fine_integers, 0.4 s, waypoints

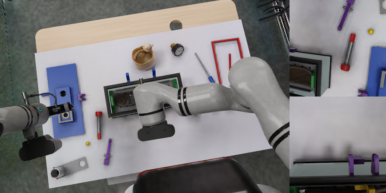R 319 12 94, 27 1 -96, -1 100 1, 7. L 306 247 161, 19 -29 -94, -8 95 -30, 15. Camera 155 35 984, 18 -3 -98, -17 -98 0
31876,1156,9440,-136,28702,98,730,30625,24666,16114,-1532,29297,-4468,1540

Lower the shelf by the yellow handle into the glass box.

31911,1176,8648,-150,28702,115,0,30623,24653,16118,-1541,29309,-4479,1464
